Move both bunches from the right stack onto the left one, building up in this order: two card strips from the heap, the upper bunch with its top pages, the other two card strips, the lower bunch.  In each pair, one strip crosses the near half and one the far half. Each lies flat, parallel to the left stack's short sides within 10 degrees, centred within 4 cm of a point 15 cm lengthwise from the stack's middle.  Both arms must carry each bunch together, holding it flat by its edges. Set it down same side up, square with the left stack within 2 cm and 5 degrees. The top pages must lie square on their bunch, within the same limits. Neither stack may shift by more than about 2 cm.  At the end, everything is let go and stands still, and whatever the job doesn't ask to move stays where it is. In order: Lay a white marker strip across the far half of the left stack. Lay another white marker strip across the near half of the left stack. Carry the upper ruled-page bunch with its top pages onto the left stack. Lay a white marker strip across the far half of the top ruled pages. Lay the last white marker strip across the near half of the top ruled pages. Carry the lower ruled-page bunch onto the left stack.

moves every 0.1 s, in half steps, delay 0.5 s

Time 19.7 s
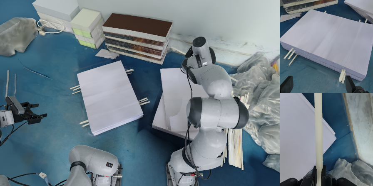C562 R614737442541586529552452570011e574647308 L362719342551569551571500430089e406672216

R272562573494458497490e438576572
R187578559494446499490e417598580
R274564543494460499490e437580562
R198580522494450503490e417602564
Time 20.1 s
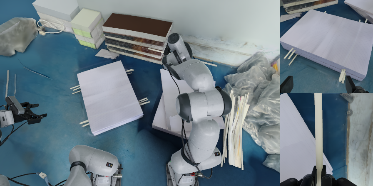C562 R575741459535586537531452582011e566654319 L362719342551569551571500430089e406672216

R282566517494464503490e437584550
R216578494493456507490e418606552
R297564497493468505490e436586540
R243576472493460509490e420606538
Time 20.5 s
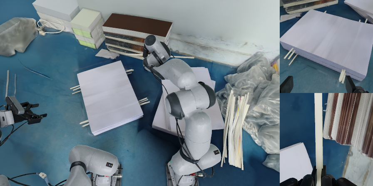C562 R535748465526587543510454588011e557662327 L362719342551569551571500430089e406672216

R215584446490456511490e411620533
R274572456493464509490e426604526
R268576439490466511490e421612520
R285576435490468513490e421614514
